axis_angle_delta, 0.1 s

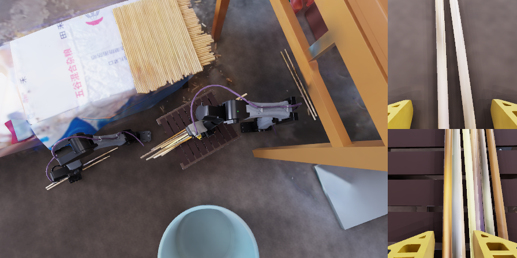R -35 5 289, -29 57 -77, 90 43 -3, 28. L -200 811 13, -24 64 -73, 93 37 1, 61. Camera -114 26 1028, 13 -1 -99, -9 -100 0

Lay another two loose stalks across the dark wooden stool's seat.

right position: 1.2 -0.6 3.6; rotation: 0.77 -0.18 -0.62 2.3; gripper: 2.8
left position: -0.1 0.8 -0.3; rotation: 0.16 0.52 0.84 1.6; gripper: 6.0
